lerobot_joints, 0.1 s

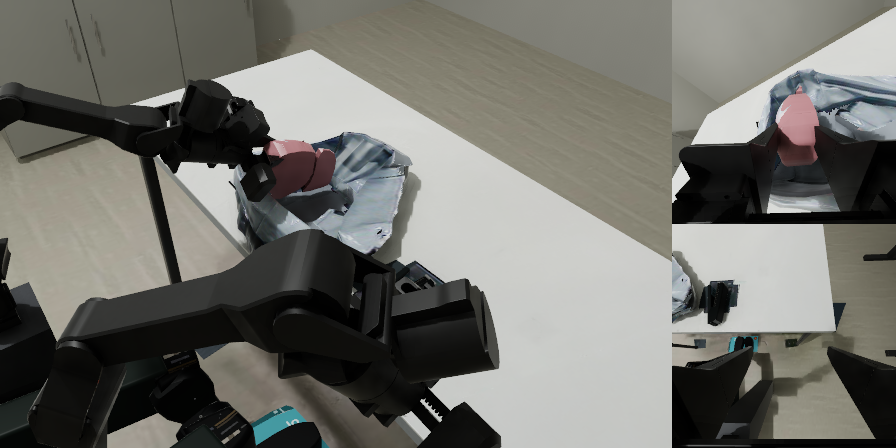R joints -43 104 127 -89 -22 -38, 322 -462 239, 53 2 -85, 1 -100 -2, 86. L joints -21 102 78 -4 -22 16, 512 121 147, 90 5 -43, -15 -90 -42, 30. Camera 58 -688 742, 45 62 -64, 81 -59 0
{"right_j1.pos": -42.9, "right_j2.pos": 104.3, "right_j3.pos": 127.0, "right_j4.pos": -88.8, "right_j5.pos": -22.0, "right_j6.pos": -38.2, "right_grip.pos": 100, "left_j1.pos": -21.1, "left_j2.pos": 102.2, "left_j3.pos": 78.1, "left_j4.pos": -3.9, "left_j5.pos": -22.3, "left_j6.pos": 16.4, "left_grip.pos": 34}

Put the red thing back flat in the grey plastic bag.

{"right_j1.pos": -42.9, "right_j2.pos": 104.3, "right_j3.pos": 127.0, "right_j4.pos": -88.8, "right_j5.pos": -22.0, "right_j6.pos": -38.2, "right_grip.pos": 100, "left_j1.pos": -21.1, "left_j2.pos": 102.3, "left_j3.pos": 77.5, "left_j4.pos": -3.2, "left_j5.pos": -22.2, "left_j6.pos": 16.4, "left_grip.pos": 0}
